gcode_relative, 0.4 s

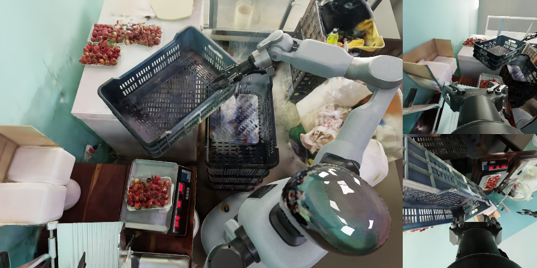R 538 -157 443, 25 85 -47, -81 45 38, 54. L 291 591 499, 71 -39 -59, -46 -89 3, 102. Camera 108 225 1305, 31 -22 -93, -58 -81 0

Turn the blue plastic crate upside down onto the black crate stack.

T1 G91 G1 X1.9 Y20.2 Z-2.6 A-9.6 B-5.1 C11.8 S53.0
